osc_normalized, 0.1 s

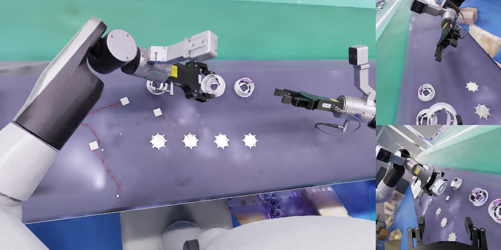R 355 -187 142, 28 95 -16, 53 -29 -79, 69. L 398 -4 120, -4 -86 -51, -99 9 -7, 49. Camera 158 191 707, 23 -22 -95, -10 -98 20

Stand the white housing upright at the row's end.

[0.007, -0.129, -0.008, -0.147, -0.074, -0.039, -1.00, 0.042, 0.031, -0.049, 0.187, 0.016, 0.021, -0.04]
